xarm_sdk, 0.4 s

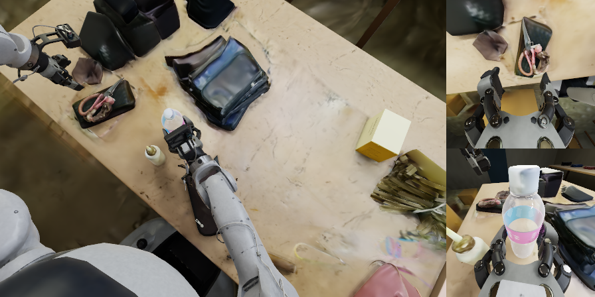R 357 321 108, 24 97 -9, 97 -24 0, 67. L 248 634 167, 26 -2 -97, -11 -99 -1, 77. Camera 240 11 891, 20 18 -96, 67 -74 0
right.set_servo_cartesian([357.0, 321.4, 108.0, 177.5, -84.8, 78.4])
right.set_gripper_position(473)
left.set_servo_cartesian([248.1, 633.9, 166.7, -179.7, -15.1, -6.4])
left.set_gripper_position(541)

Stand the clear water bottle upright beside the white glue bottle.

right.set_servo_cartesian([355.3, 323.0, 108.0, 178.0, -84.9, 78.1])
right.set_gripper_position(354)
left.set_servo_cartesian([248.0, 633.8, 166.6, -179.7, -15.1, -6.5])
left.set_gripper_position(547)
